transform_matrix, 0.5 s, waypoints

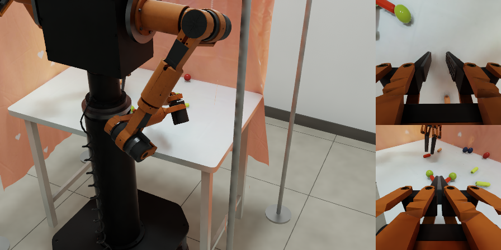R 292 24 103, 52 67 -53, 79 -61 0, 0. L 410 257 61, -32 -5 -95, -30 95 5, 30. Camera -1054 -867 1056, 74 39 -55, 47 -88 0
right matrix: 0.321 0.791 0.520 0.292 0.420 -0.612 0.671 0.024 0.849 0.003 -0.529 0.103; gripper: 0.000
left matrix: -0.897 -0.303 -0.323 0.410 -0.304 0.951 -0.049 0.257 0.322 0.054 -0.945 0.061; gripper: 0.030

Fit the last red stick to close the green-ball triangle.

right matrix: 0.321 0.791 0.520 0.292 0.420 -0.611 0.671 0.024 0.849 0.003 -0.529 0.103
left matrix: -0.922 0.081 -0.379 0.424 0.076 0.997 0.028 0.314 0.380 -0.003 -0.925 0.068; gripper: 0.032
